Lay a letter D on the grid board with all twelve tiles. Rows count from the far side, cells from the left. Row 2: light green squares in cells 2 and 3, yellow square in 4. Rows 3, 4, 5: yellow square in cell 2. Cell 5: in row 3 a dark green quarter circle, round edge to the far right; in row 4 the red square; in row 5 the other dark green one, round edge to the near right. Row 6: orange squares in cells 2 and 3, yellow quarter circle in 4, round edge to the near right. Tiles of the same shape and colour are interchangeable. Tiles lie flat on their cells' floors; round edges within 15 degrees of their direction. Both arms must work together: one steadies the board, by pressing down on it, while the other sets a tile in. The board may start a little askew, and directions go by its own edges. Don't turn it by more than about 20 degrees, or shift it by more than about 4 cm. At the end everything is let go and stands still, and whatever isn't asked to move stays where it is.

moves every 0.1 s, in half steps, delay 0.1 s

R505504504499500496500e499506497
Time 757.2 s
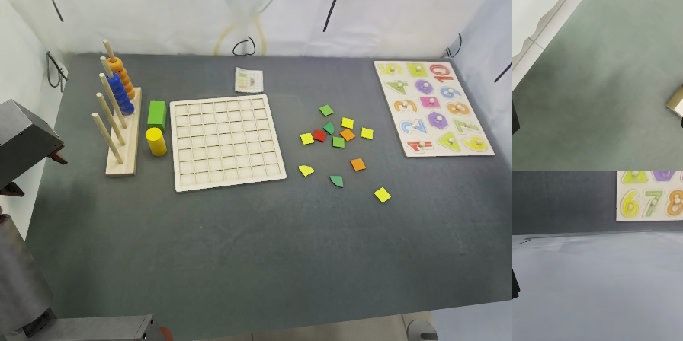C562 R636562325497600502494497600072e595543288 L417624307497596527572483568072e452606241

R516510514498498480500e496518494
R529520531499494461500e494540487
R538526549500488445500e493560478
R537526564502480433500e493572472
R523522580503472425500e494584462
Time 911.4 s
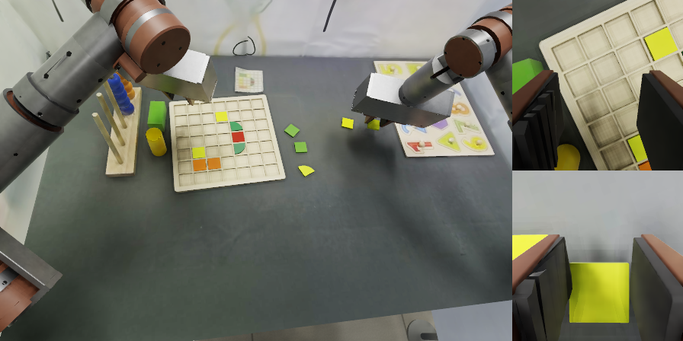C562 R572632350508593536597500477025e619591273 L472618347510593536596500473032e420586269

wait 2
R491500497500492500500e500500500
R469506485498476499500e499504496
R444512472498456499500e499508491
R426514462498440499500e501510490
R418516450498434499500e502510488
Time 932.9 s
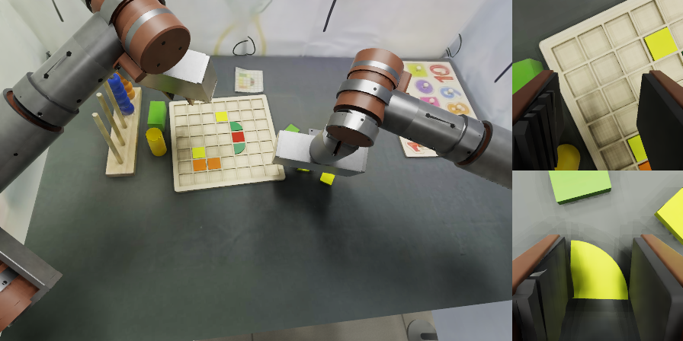C562 R534640325507593536599499484034e604571281 L472618347510593536596500473032e420586269

hold
hold
hold
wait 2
R500482500
R500464500
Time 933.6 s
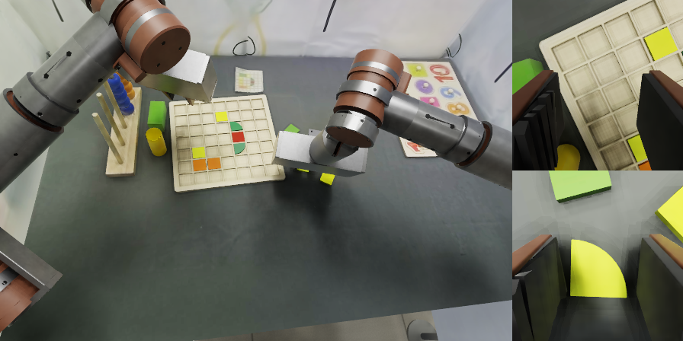C562 R534639324507593536599499484031e604570281 L472618347510593536596500473032e420586269

R477458494515494501500
R453454488529486502500
R445456481531484502500
R445456481534484501500
R468474489519490500500
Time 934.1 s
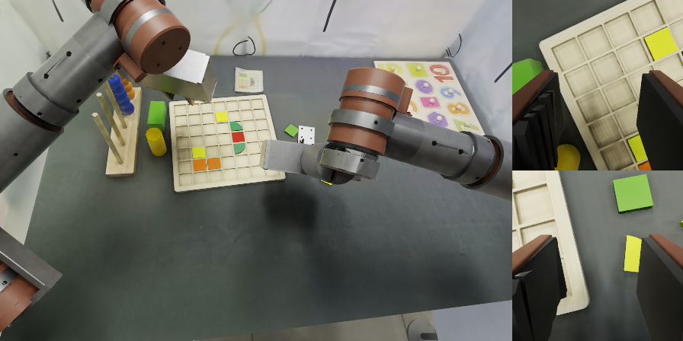C562 R523627321501582557600503494031e601569280 L472618347510593536596500473032e420586269

R491494495
hold
hold
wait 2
R499502502e501502498
R496508505506498500500e500512494
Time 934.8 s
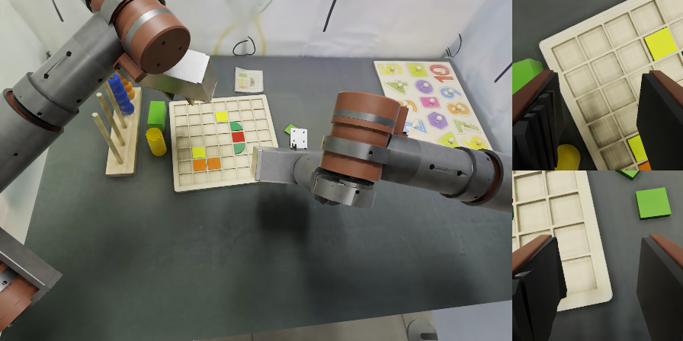C562 R522626321500581559600503496031e600570278 L472618347510593536596500473032e420586269

R493516508513496500500e499526485
R489524509516494501500e500536477
R485528507521494501500e500544468
R484528505525492500500e499548461
R480528497525488500500e502552458
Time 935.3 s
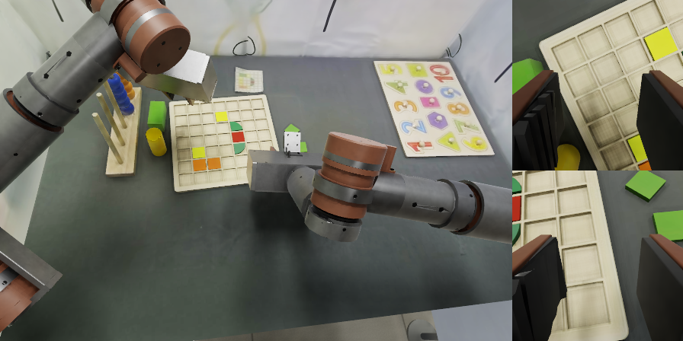C562 R519631325496568573600504502031e600578272 L472618347510593536596500473032e420586269

R477524492527486501500e502554452
R475518485527486501500e502552450
R472514476525486500500e501546449
R473508474523486500500e500542451
R476504473522486499500e501536454
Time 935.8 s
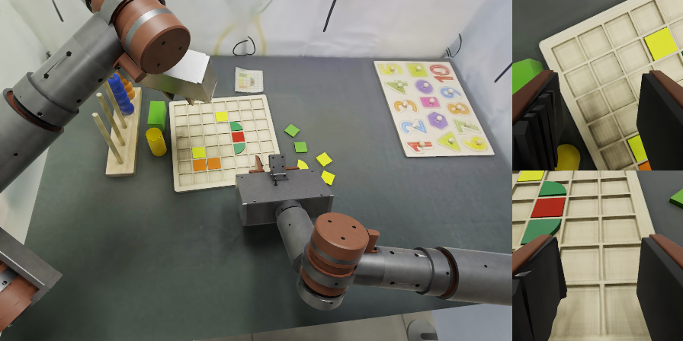C562 R511634322484547587599502517031e600590260 L472618347510593536596500473032e420586269

R479500474517490500500e500528462
R483502477511492499500e500520470
R490500486507494498500e501512484
R498502495e502504494
hold
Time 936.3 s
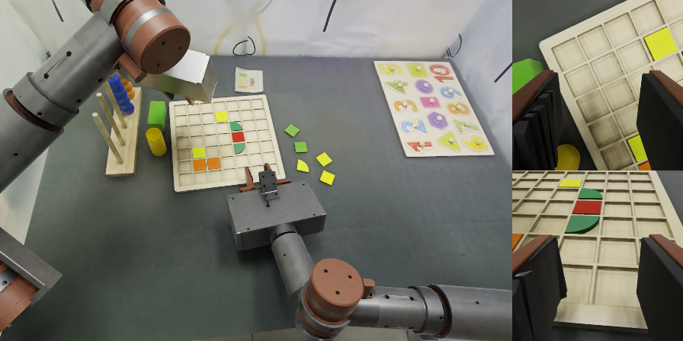C562 R508634317479538590597499524031e600595254 L472618347510593536596500473032e420586269

hold
hold
hold
R500500500500500500469
R498502499500500500469
R496504499500500500490
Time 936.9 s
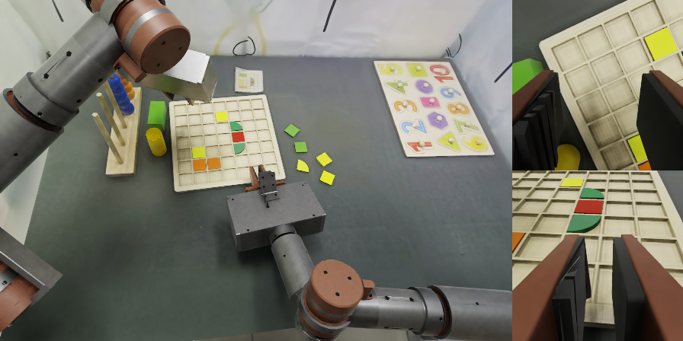C562 R507634317478538590597499524000e600595253 L472618347510593536596500473032e420586269

R497502497
R498502499
R498504499
R497504497
R497504497
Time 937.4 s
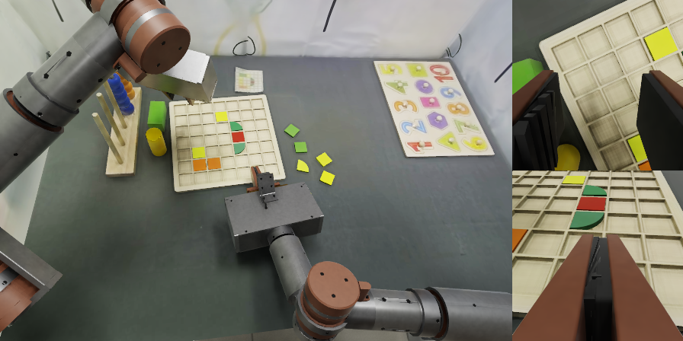C562 R507635317478538590597499524000e600595253 L472618347510593536596500473032e420586269

R496504499
hold
R498502499
R500504500
R500506500
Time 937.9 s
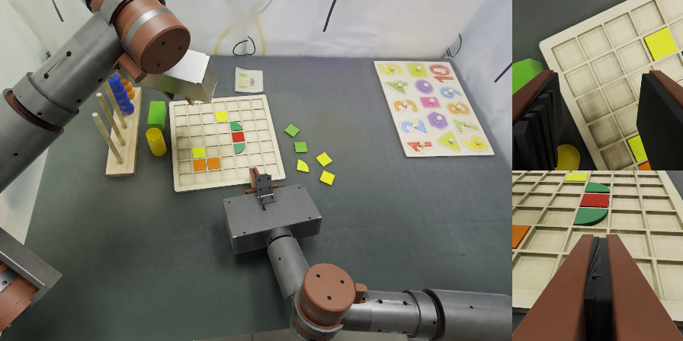C562 R506635316478538590597499524000e599595252 L472618347510593536596500473032e420586269

R500506500
R500504500
R500504500
R501506498
R500504500
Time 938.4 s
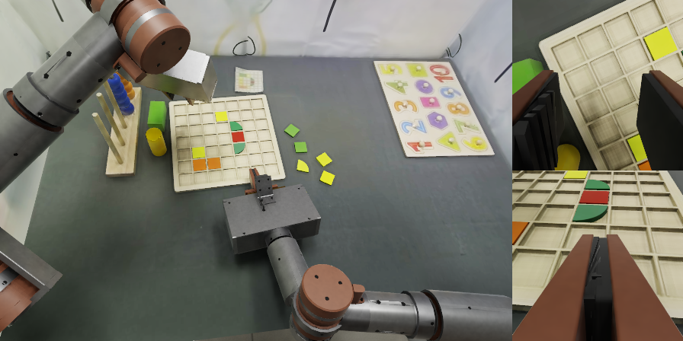C562 R506636317478537590597499524000e599595252 L472618347510593536596500473032e420586269

R500500500
hold
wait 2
R500502500
R500504500
R500504500
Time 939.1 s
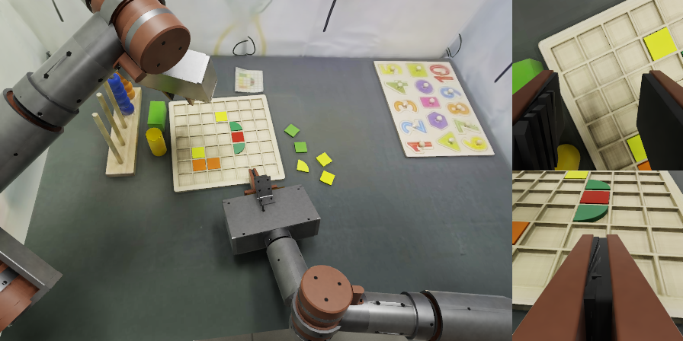C562 R506636316478537590597499524000e599595252 L472618347510593536596500473032e420586269

R501504498
hold
hold
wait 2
L528514493496498499500e518502502
L605548473490494499500e568504505
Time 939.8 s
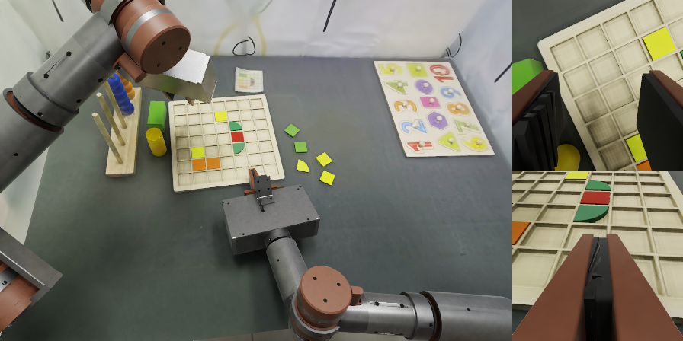C562 R506636316478537590597499524000e598595252 L474619346510593535597499475032e427585268

L688574445487494500500e623504505
L736576417489494502500e660496496
L736556404494494504500e665484487
L698530412501496503500e640476481
L618510446e586482485
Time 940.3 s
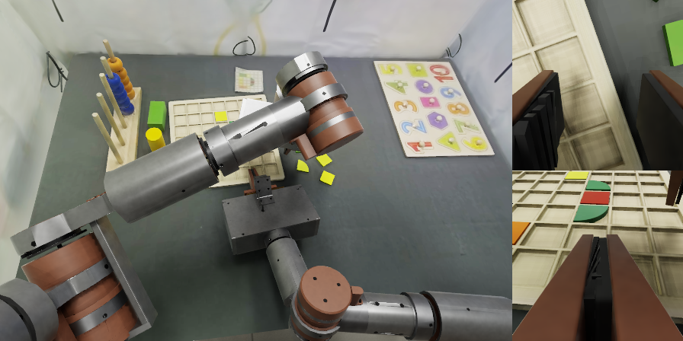C562 R506636316478537590597499524000e598595252 L529635326506596529598499482032e455584268

L548500476e534492493
L508498496
hold
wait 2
L497508501e498502499
L492524506e492508497
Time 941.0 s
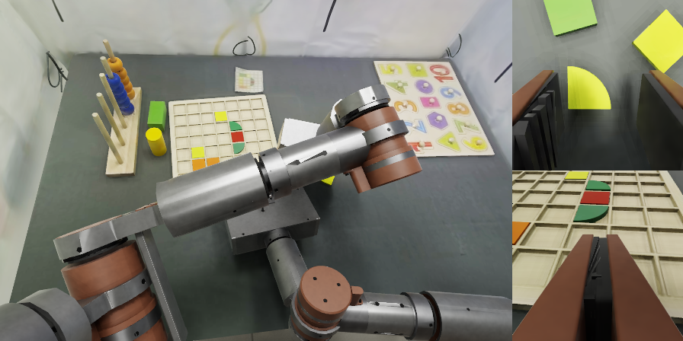C562 R506636316478537590597499524000e598595252 L534635324506595529598499481032e463582266

L489528509e491508497
L492516504e494504498
hold
hold
hold
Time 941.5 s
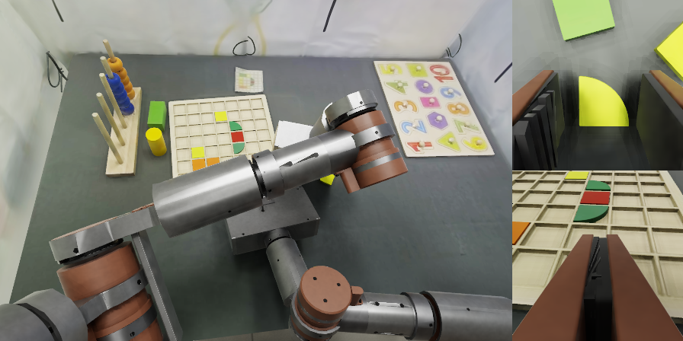C562 R506636316478537590597499524000e598595252 L533638325506595530598499482032e462583266

hold
L500502500
L502504501
L501504498
L501504498
L500506500
L500504500
L501504498
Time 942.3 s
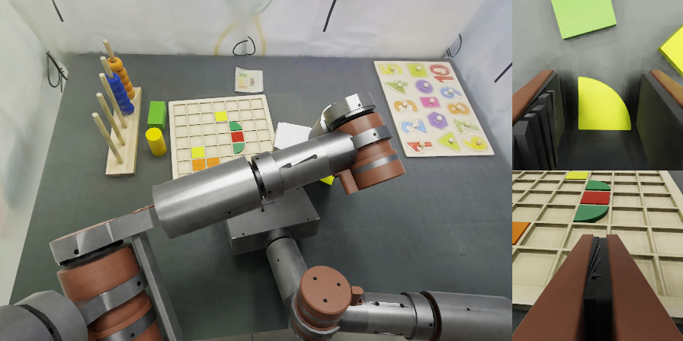C562 R506636316478537590597499524000e598595252 L533640325506595530598499482032e462583266

L501506498
L501506498
L500504500
L500504500
hold
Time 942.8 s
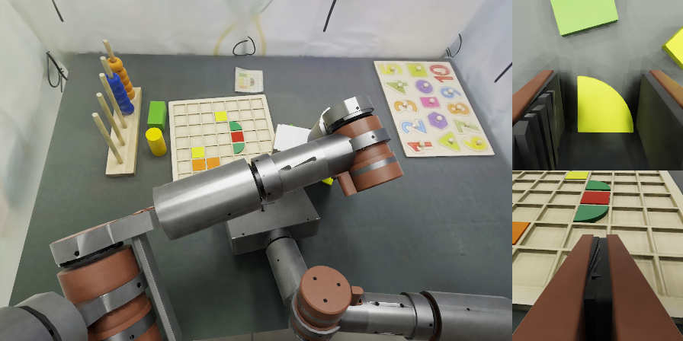C562 R506636316478537590597499524000e598595252 L533641325506595530598499482032e462584265

L500504500
L500504500
L500500500
hold
L501500498
L499498497
hold
L500500500500500500488
L500500500500500500488
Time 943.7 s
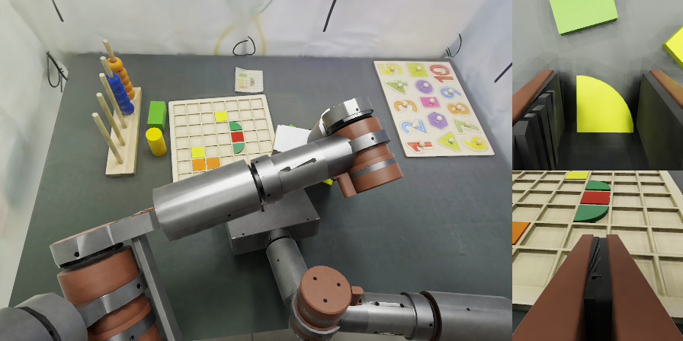C562 R506636316478537590597499524000e598595252 L533641325506595530598499482025e462584265

hold
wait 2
L500482500500500500506
L500464500
L491464501500516500500
L482464502500532500500
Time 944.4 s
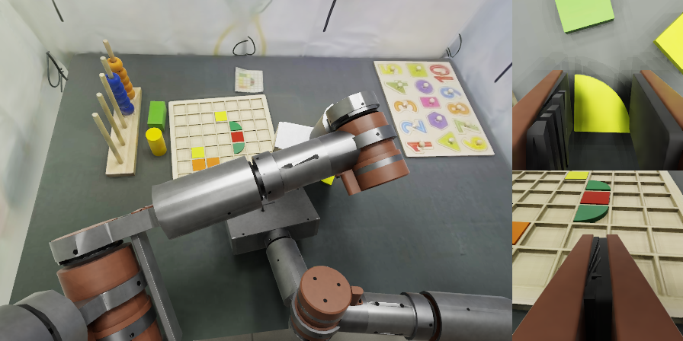C562 R506636316478537590597499524000e598595252 L533636324508595529597499476024e460583267

L478464503500534500500
L475466504501534498500
L475466504501536498500
L476466502500536500500
L476464502500534500500
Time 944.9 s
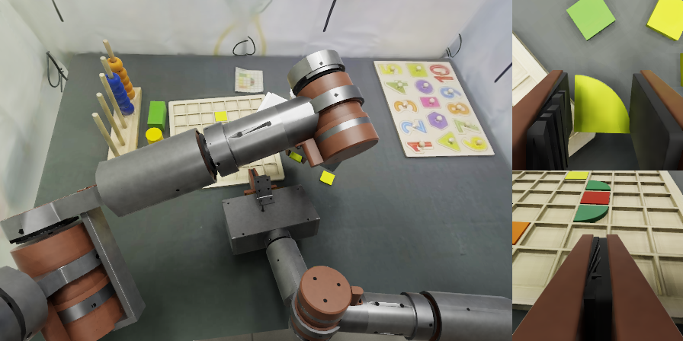C562 R506636316478537590597499524000e598595252 L527627324518595524583499444024e449581272

L475464504502534501500
L475466504502534501500e473490510
L478466503500534500500e478490509
L489480502500520500500
L495494502
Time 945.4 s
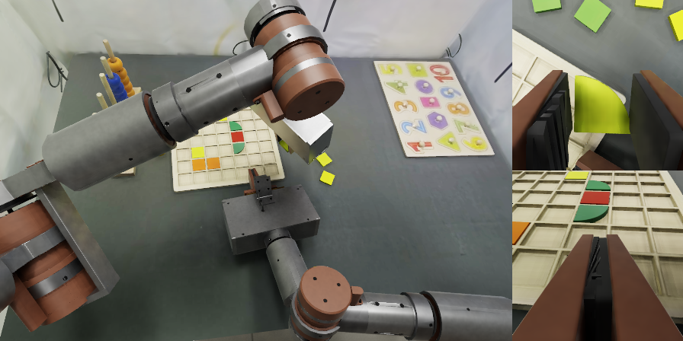C562 R506636316478537590597499524000e598595252 L521618325524595519564499423025e442578275

hold
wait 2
L496504501e496502499
L485512501498508499500e489508496
L469522504497516501500e477516492
L456532506497522501500e468520489
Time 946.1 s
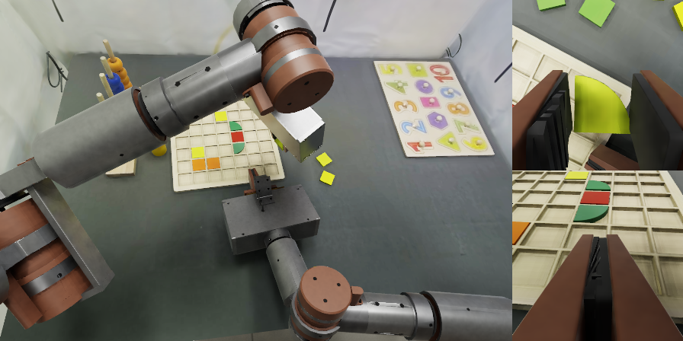C562 R506636316478537590597499524000e598595252 L517620325524596517558500419025e438579274

L446538504498526499500e459526484
L437542506500528500500e455528482
L435544503500528500500e456526481
L434542502500528500500e454524480
L436536501500526500500e458520481
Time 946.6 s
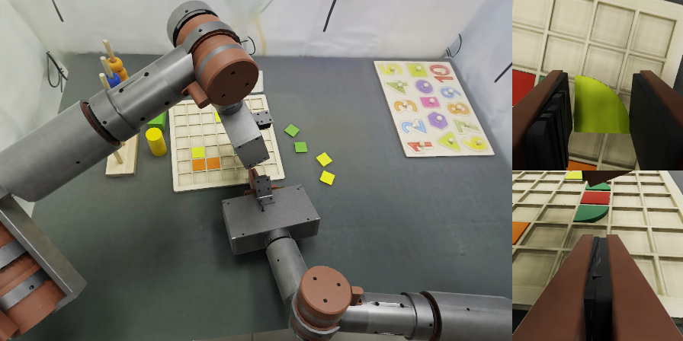C562 R506636316478537590597499524000e598595252 L501631326528596509533499406025e428585270

L445530500501522498500e464516481
L460522501503516499500e474514485
L477512500502508501500e484508490
L492504499e494502498
L498502499
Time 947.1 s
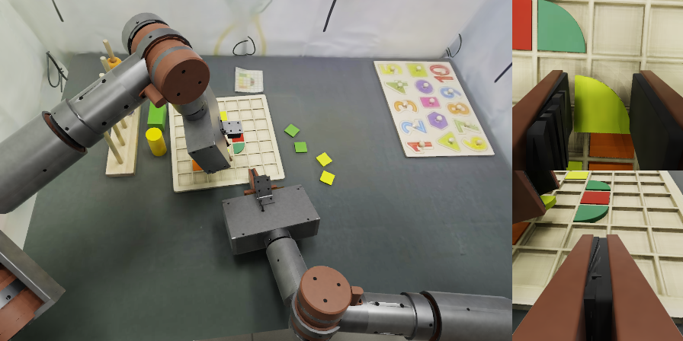C562 R506636316478537590597499524000e598595252 L492636327529595506521500402025e421588267

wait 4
L503502499
L503504499
L503504499498502499500
L503504497
L503504499
L503504499
L503504497
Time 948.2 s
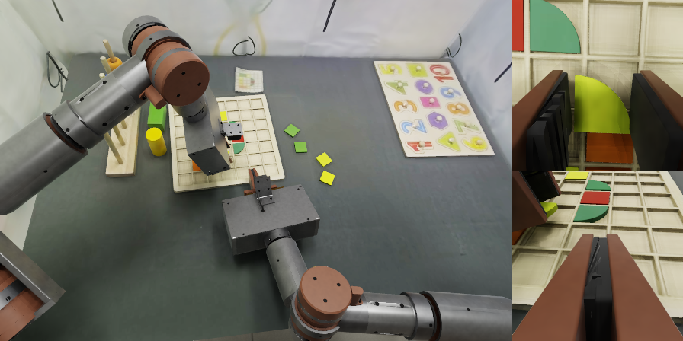C562 R506636316478537590597499524000e598595252 L493637326530595506520499402025e421588267

L503504497
L503504499
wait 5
L501502498
L503502499
L503504499
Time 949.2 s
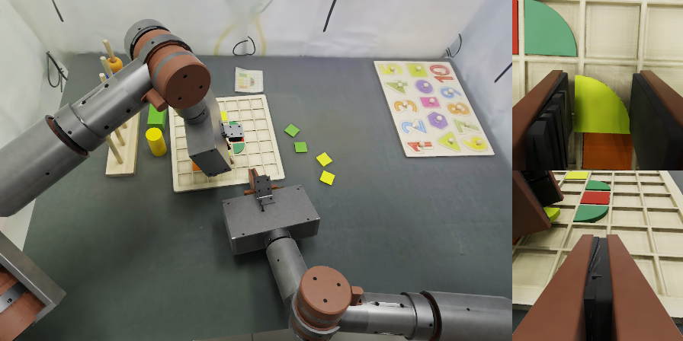C562 R506636316478537590597499524000e598595252 L493638326530595506520499402025e422589266

L503504499
L503504497
L503504497
L503504499
L503504499
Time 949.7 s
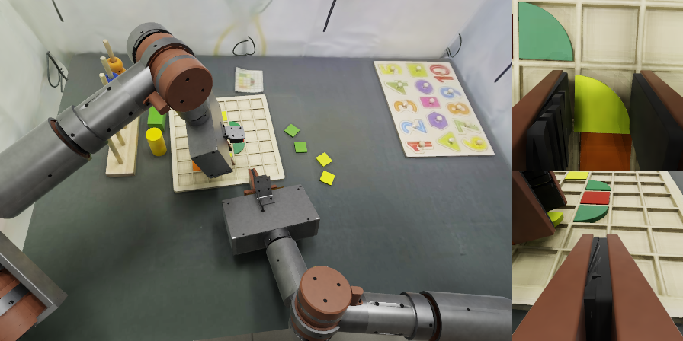C562 R506636316478537590597499524000e598595252 L494638326530595506520500402025e422589266

hold
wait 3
L503500499
L503500499
hold
hold
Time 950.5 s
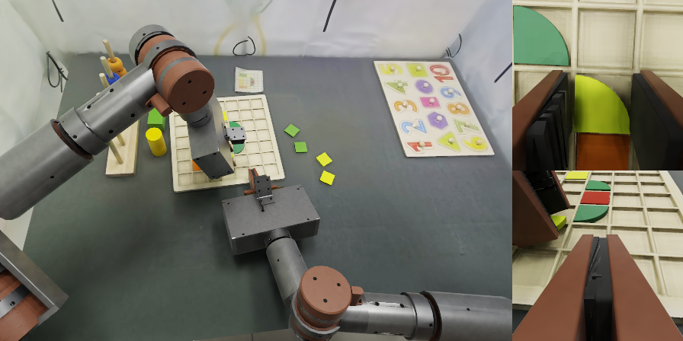C562 R506636316478537590597499524000e598595252 L494639325530595506520500402024e422589266

hold
hold
L500500500500500500514
L500500500500500500506
hold
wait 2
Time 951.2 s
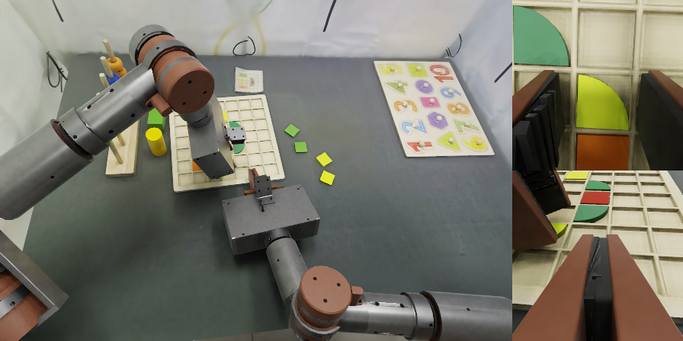C562 R506636316478537590597499524000e598595252 L494639325530595506520500402031e423589266

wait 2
L500468500
L500436500
L501424503
L501424503
L501456503
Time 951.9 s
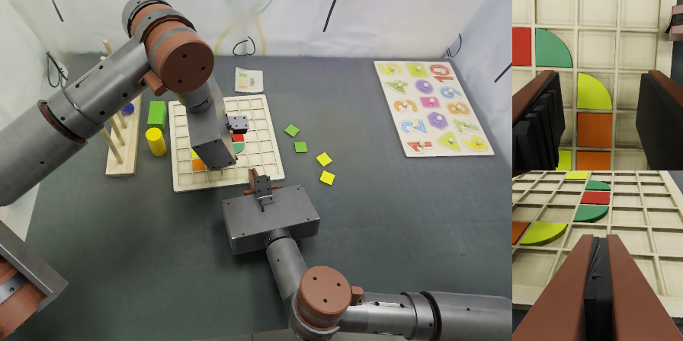C562 R506636316478537590597499524000e598595252 L495625324529595505520499402031e423586269

L501488503
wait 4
L504500499e501502498
L511504499500494500500e509504499
L522510499499486502500e520506498
L534516499499480504500e530504500
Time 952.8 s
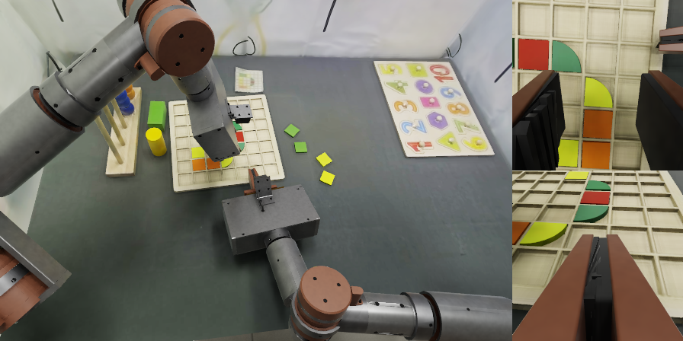C562 R506636316478537590597499524000e598595252 L497624325529595507526499403031e426584270

L545518499499474504500e539504499
L552516497499470504500e546506497
L560516493499468502500e553506495
L566514493501466503500e557506494
L570510493504466501500e561502494
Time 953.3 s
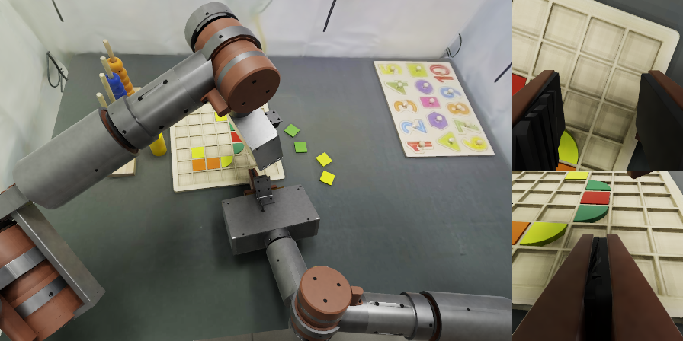C562 R506636316478537590597499524000e598595252 L511628325523596515554500416031e438586269

L577504491507464498500e562502492
L578500489507464498500e563500490
L578496489508466496500e563498488
L573490489509468493500e557498488
L570486488509472493500e551496488
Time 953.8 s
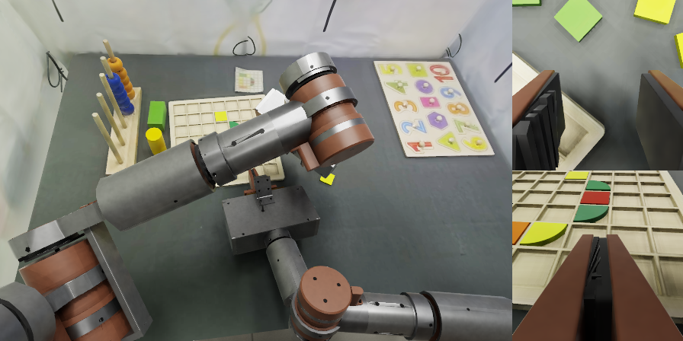C562 R506636316478537590597499524000e598595252 L532628323519594529580503440031e454585267

L566484487507476492500e549494487
L556484490507478492500e540496488
L546484490507482492500e531496490
L532488492506488494500e522498493
L518494496503494497500e512500496
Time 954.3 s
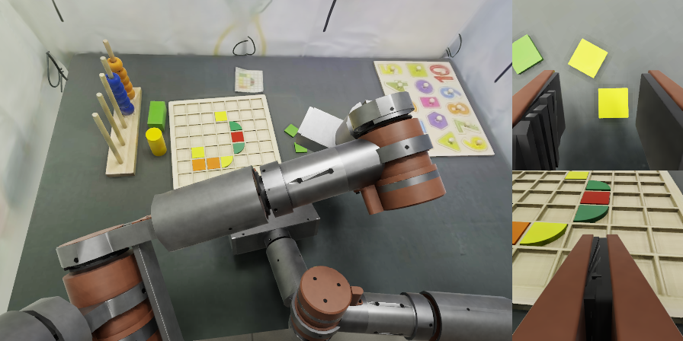C562 R506636316478537590597499524000e598595252 L545624320519590539590500457031e464584264

L507498498e505500498
hold
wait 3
L502532501e496512492
L502590501e488530479
L497600497e487534476
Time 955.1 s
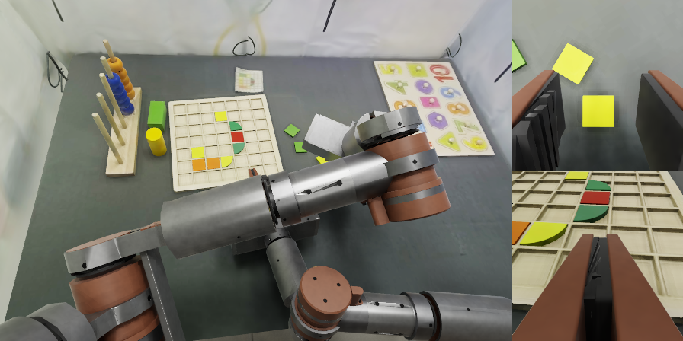C562 R506636316478537590597499524000e598595252 L548632320520590539590499457031e465586262

L493554495e492518487
L499512497
hold
hold
hold
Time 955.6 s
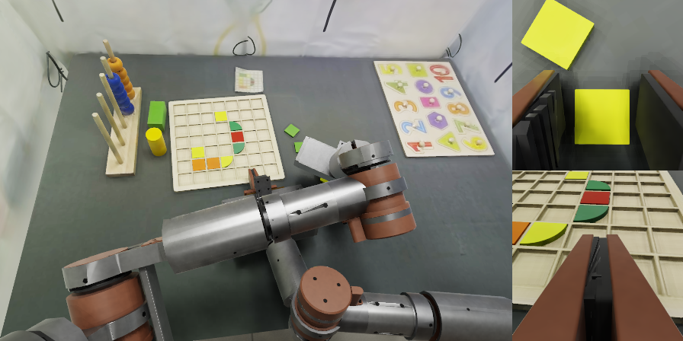C562 R506636316478537590597499524000e598595252 L546640320519590539590500457031e463589260

hold
L499500502
L501502503
hold
L499502502
hold
L500504500
L500504500e506508489
